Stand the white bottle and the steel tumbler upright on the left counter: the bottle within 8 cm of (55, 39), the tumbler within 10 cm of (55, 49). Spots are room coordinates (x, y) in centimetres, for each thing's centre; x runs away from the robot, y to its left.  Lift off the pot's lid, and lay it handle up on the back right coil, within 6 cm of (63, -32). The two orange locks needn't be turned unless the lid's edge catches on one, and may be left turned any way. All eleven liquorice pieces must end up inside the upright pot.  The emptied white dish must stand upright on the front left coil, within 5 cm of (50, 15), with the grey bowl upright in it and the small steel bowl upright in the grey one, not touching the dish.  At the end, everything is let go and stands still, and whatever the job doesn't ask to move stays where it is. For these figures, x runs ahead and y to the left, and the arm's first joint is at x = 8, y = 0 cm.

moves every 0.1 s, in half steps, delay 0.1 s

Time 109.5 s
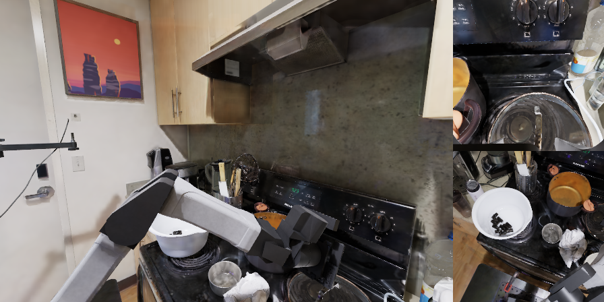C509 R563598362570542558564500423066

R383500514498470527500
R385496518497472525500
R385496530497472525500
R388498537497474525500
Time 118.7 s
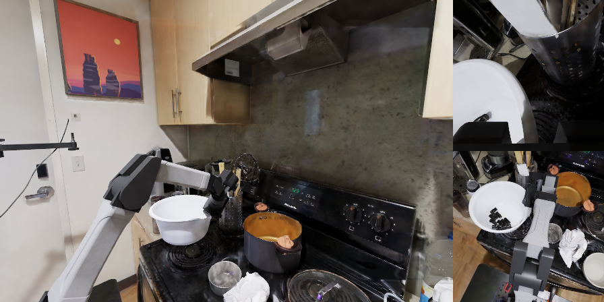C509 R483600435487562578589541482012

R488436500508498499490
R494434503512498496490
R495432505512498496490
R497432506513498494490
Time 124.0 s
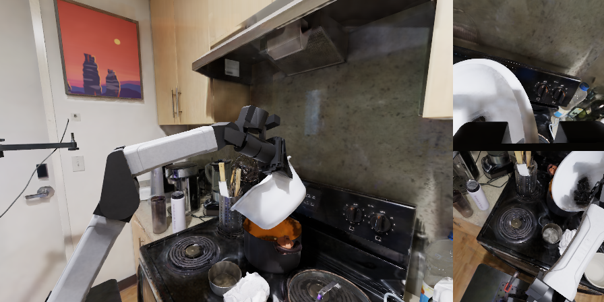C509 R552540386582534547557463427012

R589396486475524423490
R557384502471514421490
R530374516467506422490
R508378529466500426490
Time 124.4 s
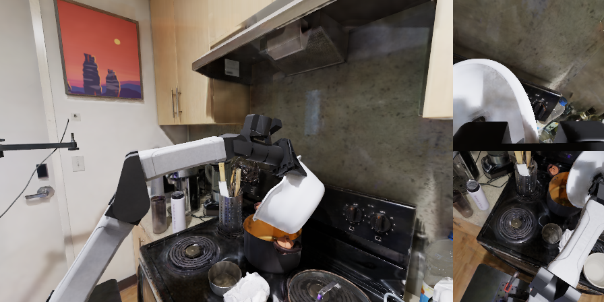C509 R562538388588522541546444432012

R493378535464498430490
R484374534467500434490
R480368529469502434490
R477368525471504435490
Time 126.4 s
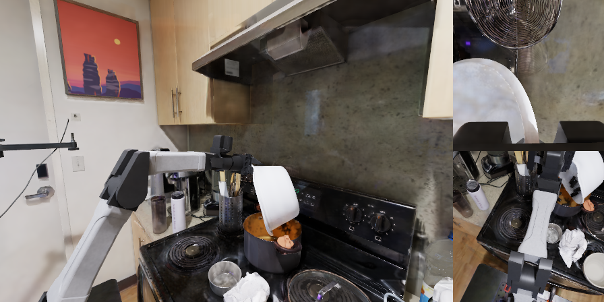C509 R538544432575521563513402518012

R493358446507518459490
R493360446509520460490
R493364448509518462490
R484376460503516461490
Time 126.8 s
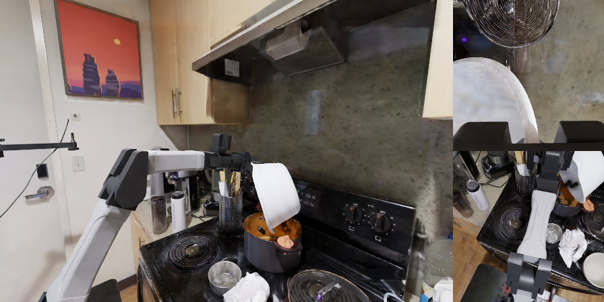C509 R538540432576518562508402519012

R478404475495512464490
R477444491490508471490
R481486507485504480490
R486512514482502488490
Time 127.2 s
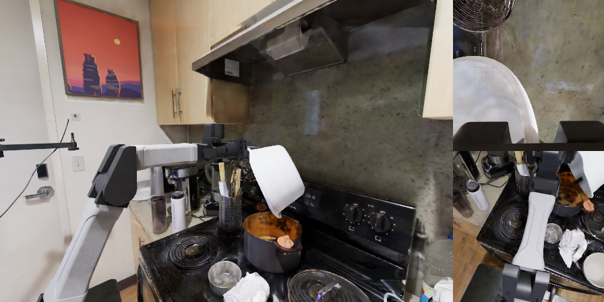C509 R535524428580506560493402518012

R490518514481502491490
R489510510482504488490
R489506508484504488490
R491502505486504490490
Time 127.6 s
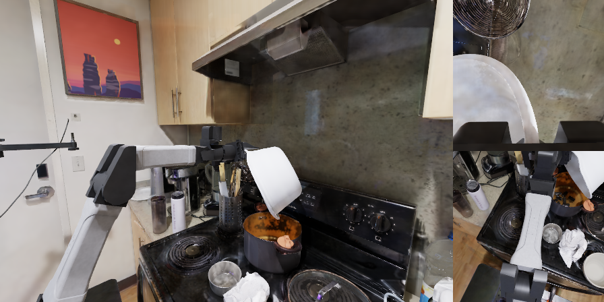C509 R532527430579508560490404526012

R494494501493504491490
R497488496497504490490
R499488494497504492490
R499488494497504492490
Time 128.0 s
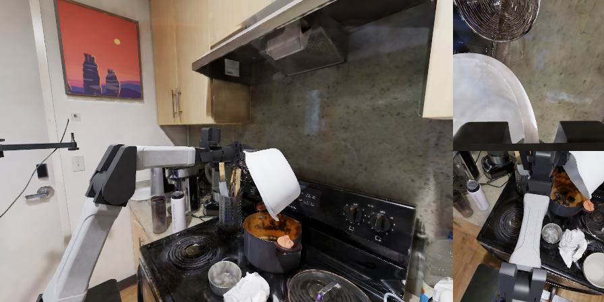C509 R531528431579509560489405529012

R499488494499506494490
R499490496499504494490
R499492496
R498496500
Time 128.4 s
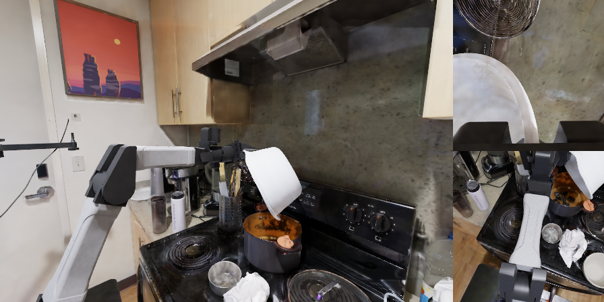C509 R532527430580508559487406530012

hold
hold
R500504502
R500504502
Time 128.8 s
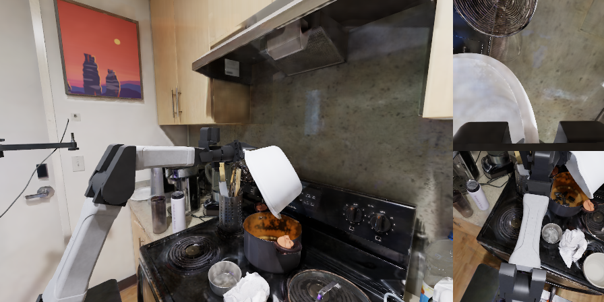C509 R531526430581507559486406530012

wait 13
R498496488505502509490
R498490474511504519490
R492480455516506532490
R488468439522508541490
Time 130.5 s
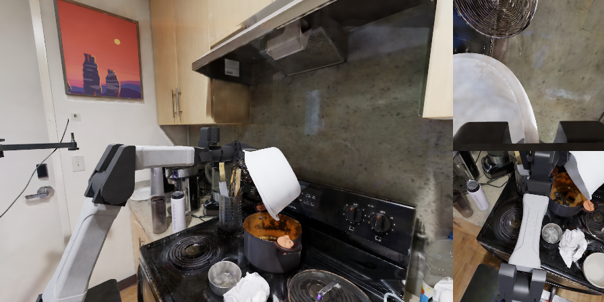C509 R531528430581509558490405529012

R480458430527508547490
R479458420531510548490
R477478418529510553490
R476504425526510555490
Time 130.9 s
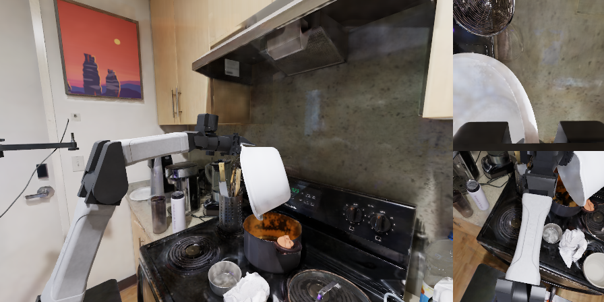C509 R528521422580517557510402517012

R473534435522508560490
R470552442520506562490
R466562444519506564490
R462560445521506564490
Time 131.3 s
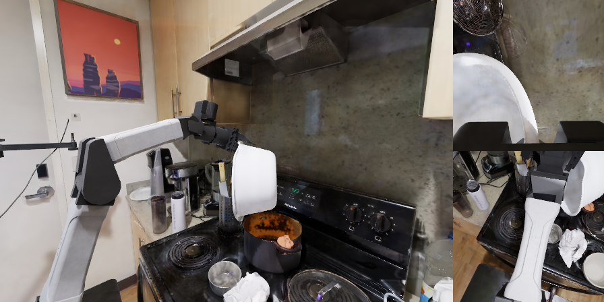C509 R525522413577529557533406504012

R457556449524506561490
R451552452526508559490
R446556461528508559490
R445568467526508561490
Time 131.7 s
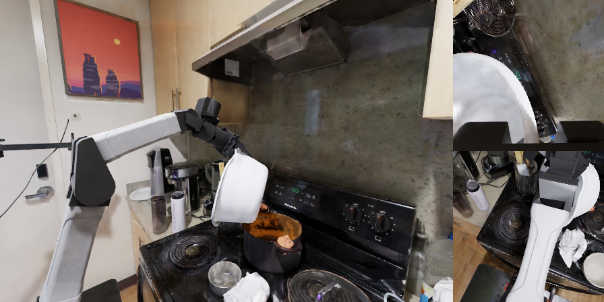C509 R520528406570542558555417493012

R446590477525508563490
R447606483521508568490
R444614489521508568490
R443612494521508568490
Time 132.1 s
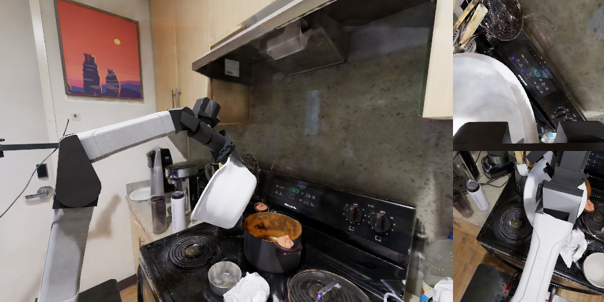C509 R514536402561549562572433482012

R439606496523510566490
R437596500525510563490
R452568502521510550490
R457560510523510547490
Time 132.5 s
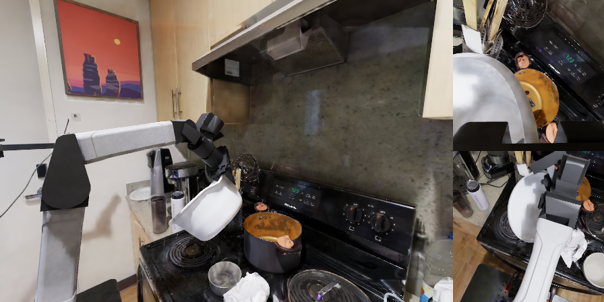C509 R506552401548560564587457476012

R457560514525510547490
R463554511522510541490
R459564514520510546490
R458566520523510547490
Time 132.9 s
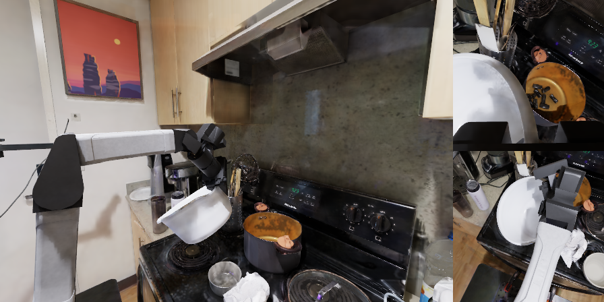C509 R500561402539563567592474471012

R462556519520510542490
R459562524520510546490
R458562530521512548490
R459556528520510546490
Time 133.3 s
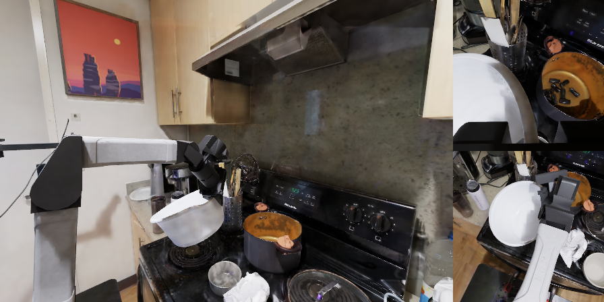C509 R495571404531565569594490467012

R456562534519512548490
R455568542519512552490
R461566542517512548490
R462576550515512552490
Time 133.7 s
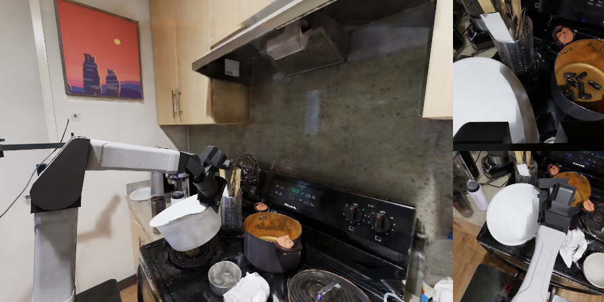C509 R491578407526564573592507462012

R460588560516512556490
R463592557511510555490
R466600545507508552490
R470590534506508544490
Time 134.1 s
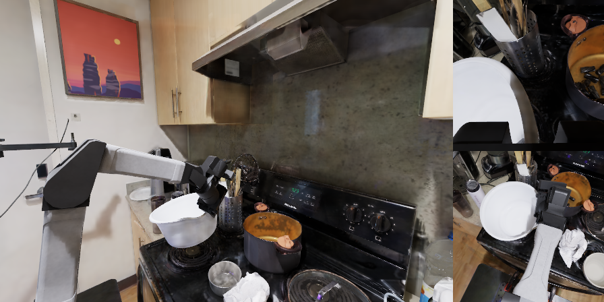C509 R488586413520562576588523459012

R475580528505506538490
R477572523505504534490
R478566519502502530490
R478562515502502526490
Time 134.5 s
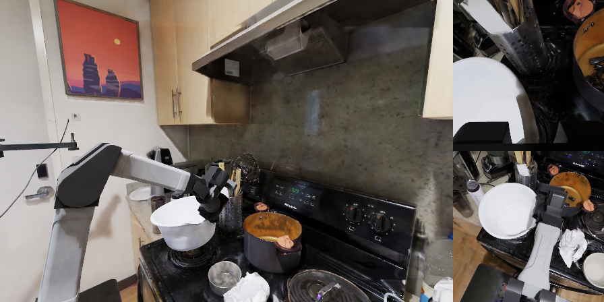C509 R488593416517561577585530457012

R475562511500502526490
R475562509500502526490
R475562507498500527490
R476564505498500527490
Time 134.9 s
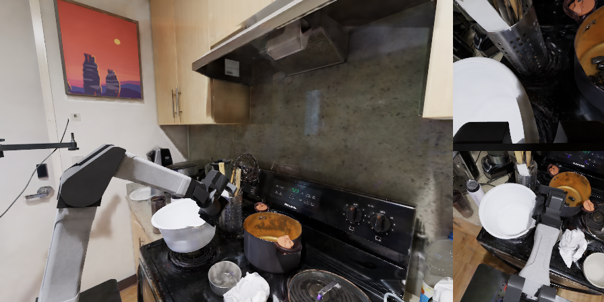C509 R488596417518560578585530457012

R476562505498500527490
R475556505498500527490
R474552503498500527490
R474546503498500527490
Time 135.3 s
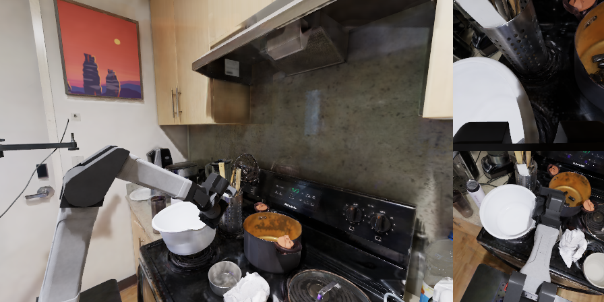C509 R488598417518560578585531457012

R474546503498500527490
R474546503496500527490
R474546502496500527490
R476542499495502525490
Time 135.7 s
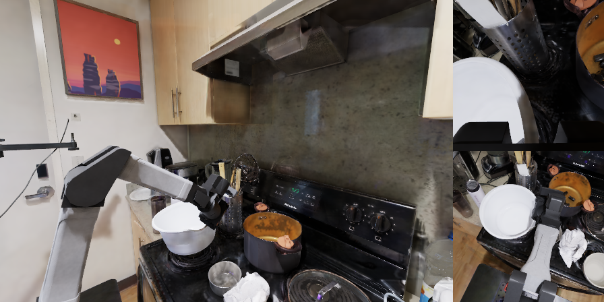C509 R488600417516560578584533458012

R480526499496502517490
R486508498499500510490
R492502499
R496502499
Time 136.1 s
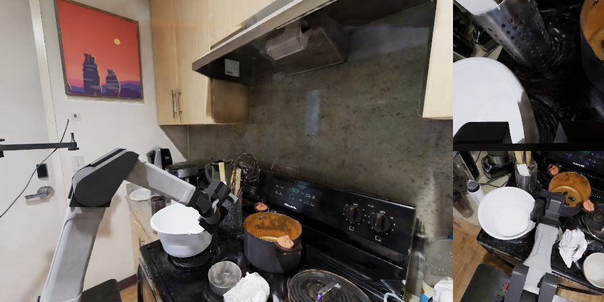C509 R485604418512562578581539457012

R497502496
R499504496
R499502496
R499504496
R499502496
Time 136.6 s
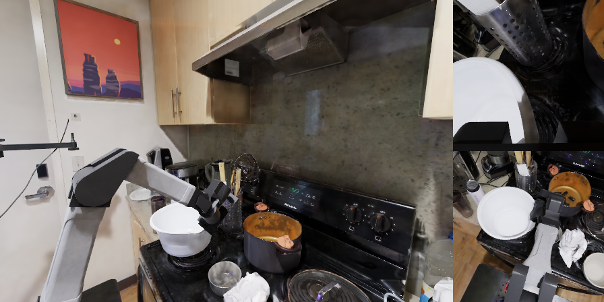C509 R485604418511562578581540457012

hold
hold
hold
hold
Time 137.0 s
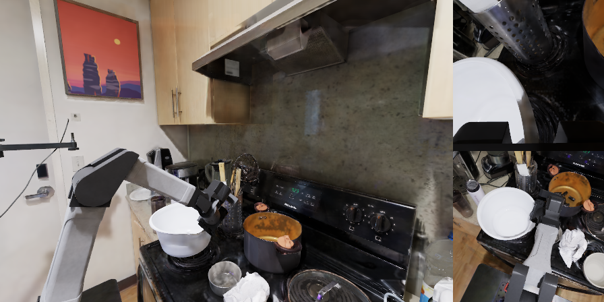C509 R484604417510562578581540457012

hold
R504506501499502496490
R504514501501506494490
R506520501501508492490
R508522503503508490490
R514506510504508487538
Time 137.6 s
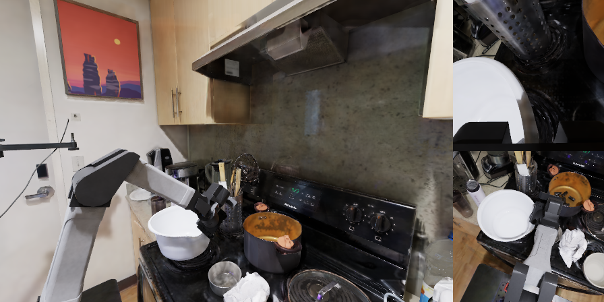C509 R483608416510564576580540456012

R520492515506508487538
R520490513504506487534
R517496506503506490512
R517498504501506490500
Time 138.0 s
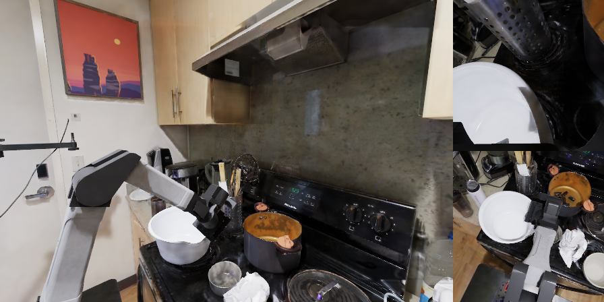C509 R483608417512562578580540456051

R514498502501506490500
R512500500499504490500
R508502497497504494500
R504480483
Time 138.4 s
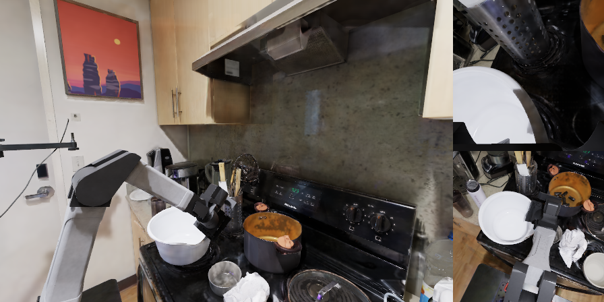C509 R484608418514561578580539455050

R500458470
R494430452
R485408437
R490408409496504501500
